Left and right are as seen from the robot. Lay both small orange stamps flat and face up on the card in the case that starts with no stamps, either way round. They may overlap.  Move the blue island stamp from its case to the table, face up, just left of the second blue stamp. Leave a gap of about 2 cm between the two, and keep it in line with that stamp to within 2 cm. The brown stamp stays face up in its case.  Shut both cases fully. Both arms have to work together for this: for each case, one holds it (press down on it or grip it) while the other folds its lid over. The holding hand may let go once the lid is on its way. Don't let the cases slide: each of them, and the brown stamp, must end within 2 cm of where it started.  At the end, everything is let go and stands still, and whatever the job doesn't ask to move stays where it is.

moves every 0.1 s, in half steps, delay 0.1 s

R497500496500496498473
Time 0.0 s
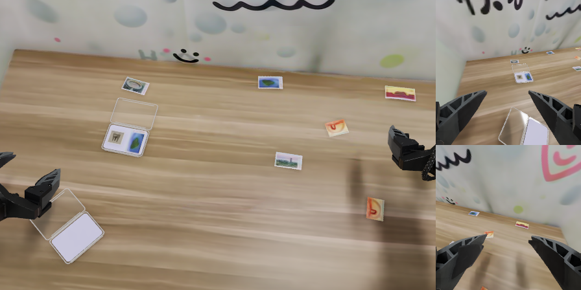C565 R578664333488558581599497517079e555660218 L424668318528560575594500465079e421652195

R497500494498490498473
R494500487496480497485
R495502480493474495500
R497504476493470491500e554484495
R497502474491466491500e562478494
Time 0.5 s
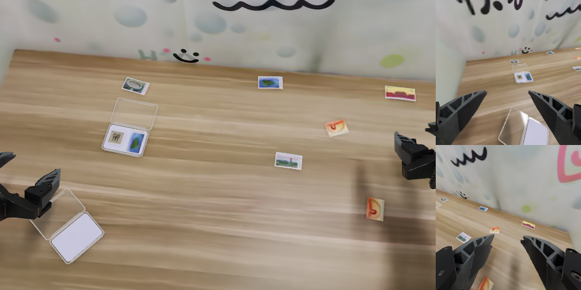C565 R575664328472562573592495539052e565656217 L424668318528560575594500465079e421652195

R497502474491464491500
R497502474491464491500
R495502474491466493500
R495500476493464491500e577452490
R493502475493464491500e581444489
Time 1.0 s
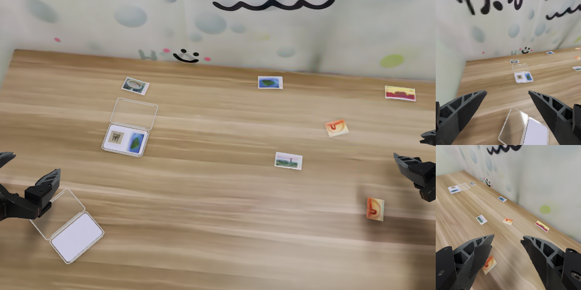C565 R572663322455567559576494565052e579650217 L424668318528560575594500465079e421652195

R496510470488464489500
R492516471489464491500
R495516476491464491500e551452507
R493538475491464493500e547450506
R496562472491464491500
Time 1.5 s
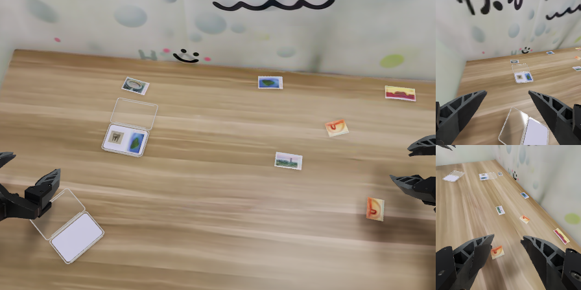C565 R570668315444575536549495587052e593638217 L424668318528560575594500465079e421652195

R493574475491468493500
R494566483493476493500e520476513
R496554484495480495500e524470511
R502536488496486497500
R499528492496490499500
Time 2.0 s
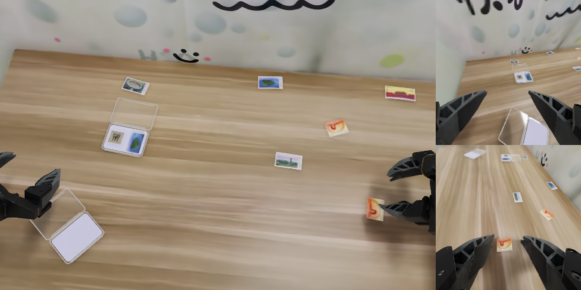C565 R569684310442579518528498596052e598632220 L424668318528560575594500465079e421652195

R497528494498490498500e515478510
R497528494498492498500e519472508
R505524491497492496500
R501518496498494498500
R500514498498496498500
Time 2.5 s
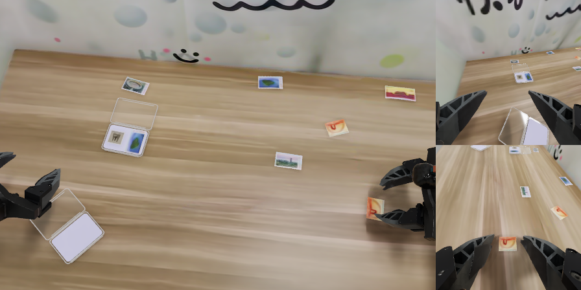C565 R568689308442580513521500598052e600629222 L424668318528560575594500465079e421652195

R498508498e517474506
R498508498e519470506
R507514495499496496500
R500514498
R500510500500498498500
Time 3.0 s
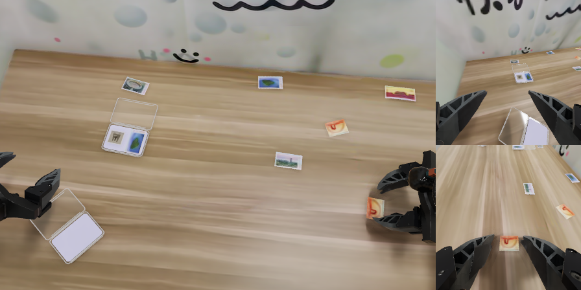C565 R568692308442581511519500598052e602626223 L424668318528560575594500465079e421652195

R498506500e507488507
Re507486507
R504500499
hold
hold
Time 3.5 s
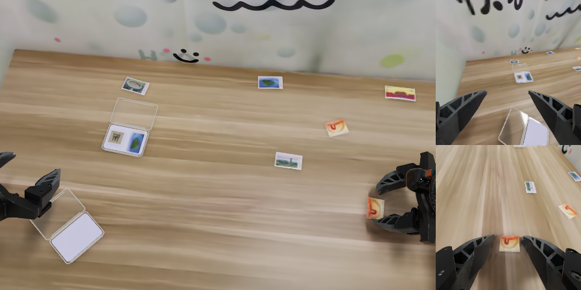C565 R568693308443581511519500598052e603625224 L424668318528560575594500465079e421652195

R504504503
R508506503
R508508503
R504508503
R500510502e505490507
R498512500e507486507
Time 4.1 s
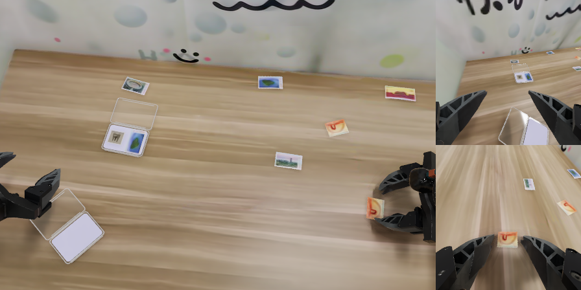C565 R569695309442581511519500598052e603625225 L424668318528560575594500465079e421652195

R504512497
R500510500
R500510500
R498512500
R498514500
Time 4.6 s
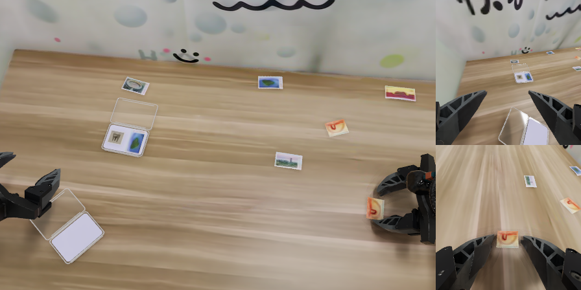C565 R569697308443581511519500598052e603624226 L424668318528560575594500465079e421652195

R498512500
R498512500e503494508
R498512500e503492508
R502514498
R500500500
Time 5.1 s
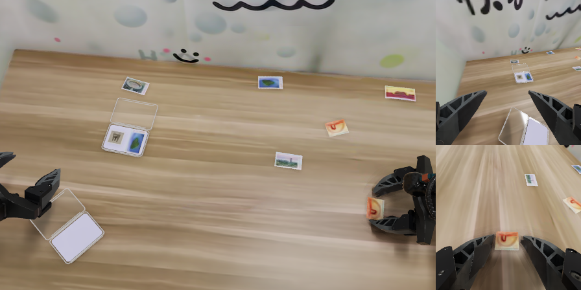C565 R569699309442581511518499598053e603624226 L424668318528560575594500465079e421652195

R500500500500500500500
hold
hold
R500502500500500500479
R500504500500500500479
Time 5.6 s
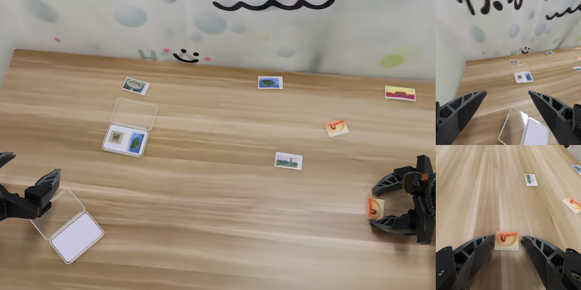C565 R569699309442581511518499598043e603623226 L424668318528560575594500465079e421652195

R500502500500500500489
hold
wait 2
R500494500500500500506
R500484500
R500470500
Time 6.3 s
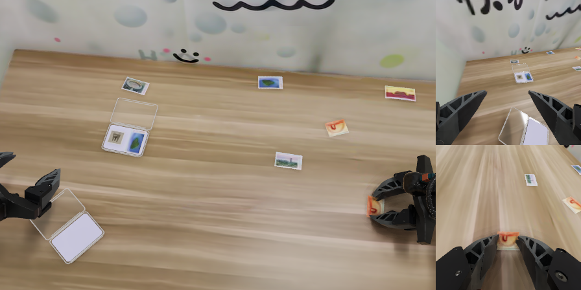C565 R569697309442581511518499598035e604623226 L424668318528560575594500465079e421652195

R500458500
R500470500
R500488500
hold
hold
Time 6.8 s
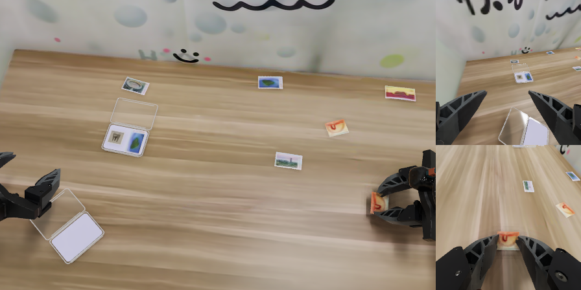C565 R569693309442581511518499598035e605621226 L424668318528560575594500465079e420652195

hold
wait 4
R490498499 L500486500
R479496497500496500500 L500474500
R459494495500490500500 L500452502
R443494494500488500500 L500442502
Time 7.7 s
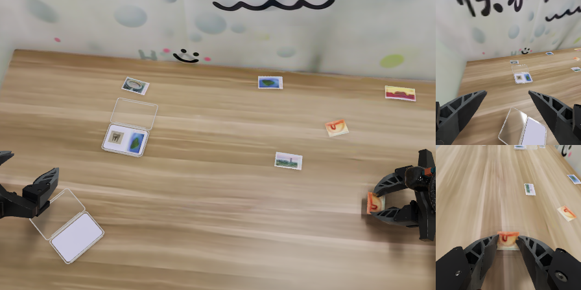C565 R565692308442581510516500599035e604621226 L424664317528561574594499466079e419652196

R427494494500486502500 L499450504
R424496492500484500500 L499466504
R430496493502486502500 L498474502
R430494493502486502500 L500484502
R428498491500486500500 L498494500
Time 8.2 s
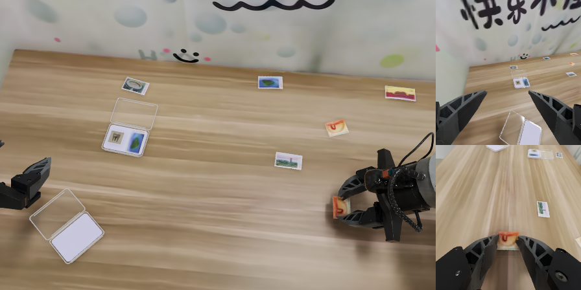C565 R547691306441581502503500600035e602625229 L424655318528559575594500465079e415652199

R420496492500484502500e488512528
R449498497500490502500e495502521
R451498496502490500500
R437500494502486500500
R420498491500484502500
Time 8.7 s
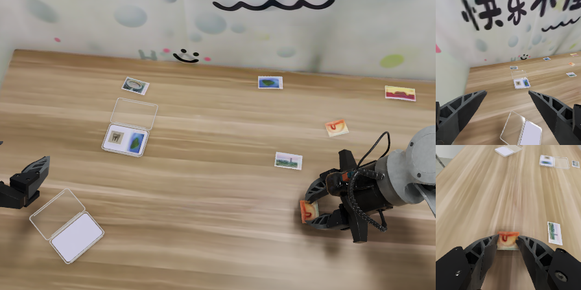C565 R531691304441581496492500600035e598628234 L424655318528559575594500465079e413651198

R449498497500490502500 Le470482490
R449496497500490502500 Le466478488
R437500494500488500500 L500506498
R420498491500484500500e477510539 L500502500
R449498495502488502500e490498530
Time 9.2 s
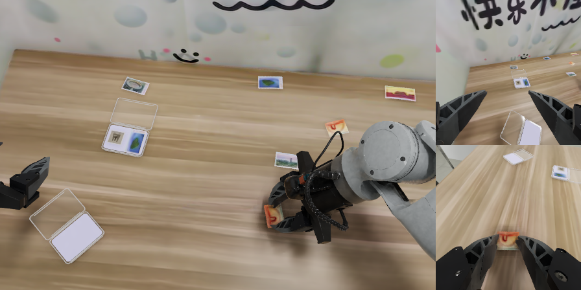C565 R518691302442581490483500599035e593632240 L424656318528560575594500465079e411649197

R453496496502488502500
R439500494500488500500
R422498492500486500500
R451498494500490500500 Le483488494
R453500496500490500500 Le483488494
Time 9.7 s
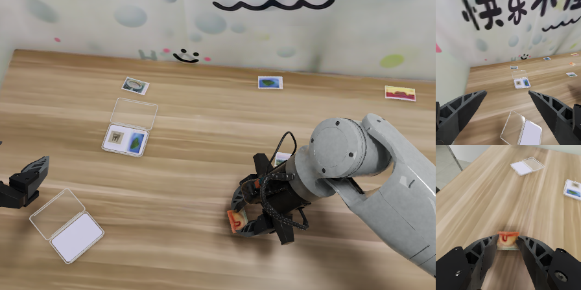C565 R504690300443580484473500596035e587634248 L424655318528559575594499466079e410648197

R441502496502488500500e471500540
R422498490500484502500e464500547
R455500496500490500500
R453500496502490500500
R439502496502488498500 Le483488494
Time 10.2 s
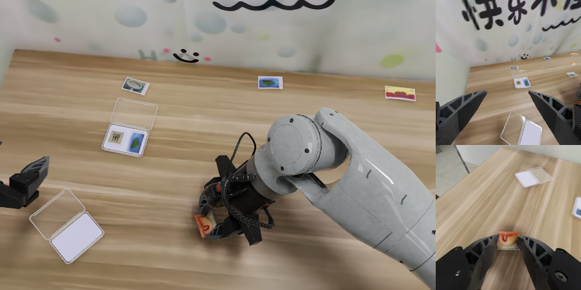C565 R491691299445581479464499593035e580635256 L424655318528560575594500465079e408647196

R422498490500484500500 Le481486494
R453498496500490500500e472492534
R453500496500490500500e472488534
R443502498502488498500
R424500492502486500500
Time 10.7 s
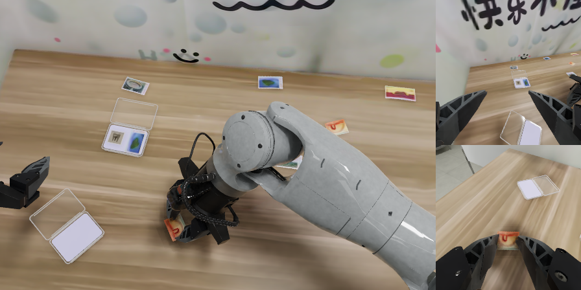C565 R474691296448581473453499588035e569635265 L424655318528560575594500465079e406645196

R453500496500490500500 Le481484494
R453500494500490500500 Le479482493
R439500496500488500500
R424498490500484502500e436484537
R453500496502490500500e464480529
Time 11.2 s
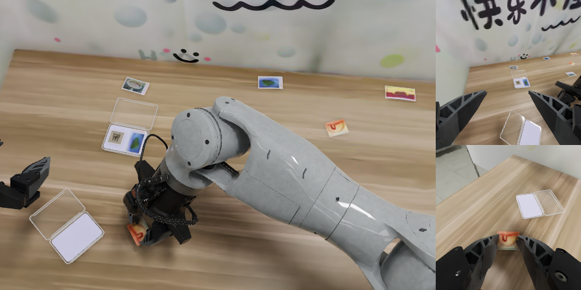C565 R460690294449580467445500584035e557635270 L424656318528560575594500465079e404644195

R457502498502490498500
R441502496502488500500 Le477480493
R424500490502484500500 Le473476494
R453502494500490500500
R459504495500492500500
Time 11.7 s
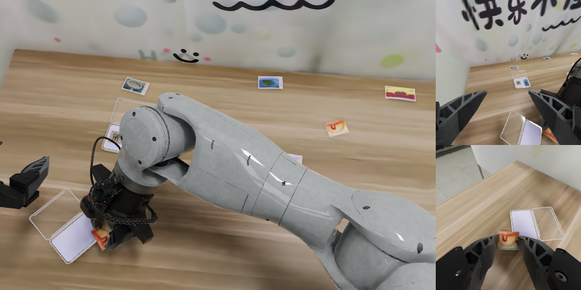C565 R447690293453580463438499578035e543632276 L424656318528560575594500465079e401641194

R457508498500490498500e450480515
R451504492502490500500e446476515 Le477478495
R464504501504492499500 Le471474494
R473506497502494500500
R476504499500494500500
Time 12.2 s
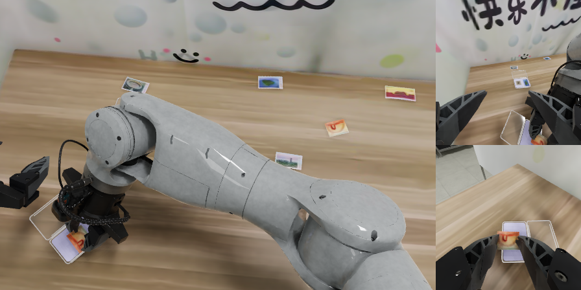C565 R437692292456580460432499574035e533628277 L424656318528560575594500465079e398638193

R480504499
R484504498 Le473472496
R488504498502496500500 Le469468496
R488504500e483484506
R490502501e487482508
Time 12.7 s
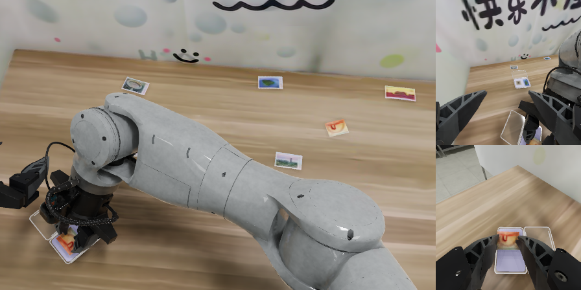C565 R433693291456580459431499572035e528627277 L424656318528560575594500465079e395635193

R495504505
R492506501502498498500 Le471468498
R492506499 Le467462496
R494502499 L500504498
hold
